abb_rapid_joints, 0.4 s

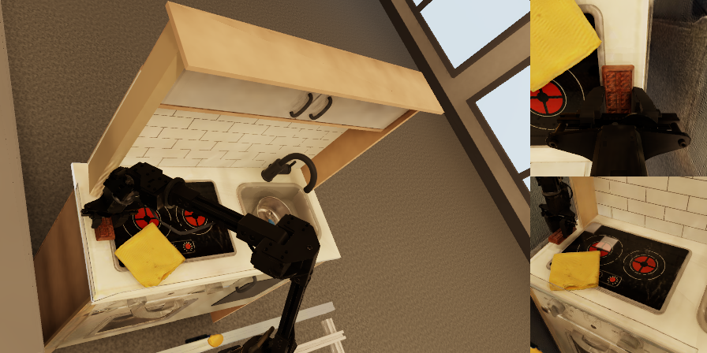R joints 31 30 1 0 57 33, 330 197 38, 0 -1 -100, 4 100 -1, 31. Camera 1 500 790, 37 -65 -67, -32 -76 56
MoveAbsJ [30.9,30.4,0.9,-0.3,57.3,32.9], vmax, fine, tool0;
g_MoveTo 30.9;

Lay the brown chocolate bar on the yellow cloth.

MoveAbsJ [31.0,29.4,1.5,-0.3,56.8,33.0], vmax, fine, tool0;
g_MoveTo 0.0;
